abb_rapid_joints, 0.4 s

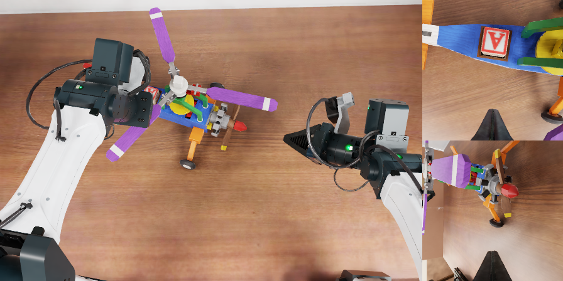R joints -5 75 42 -23 -52 26, 301 -140 173, 42 76 -49, 0 -54 -84, 0. L joints -12 93 77 -50 -1 0, 378 170 174, 40 -8 -92, -20 -98 0, 0. Camera 24 20 904, 36 0 -93, -3 -100 -1
T_ROB_R: MoveAbsJ [-5.2,74.5,42.3,-22.5,-52.4,26.3], vmax, fine, tool0;
T_ROB_R: g_MoveTo 0.0;
T_ROB_L: MoveAbsJ [-12.0,92.9,76.9,-49.8,-0.5,0.0], vmax, fine, tool0;
T_ROB_L: g_MoveTo 0.0;

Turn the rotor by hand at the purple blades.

T_ROB_L: MoveAbsJ [-17.5,86.5,72.1,-50.2,-0.7,0.1], vmax, fine, tool0;
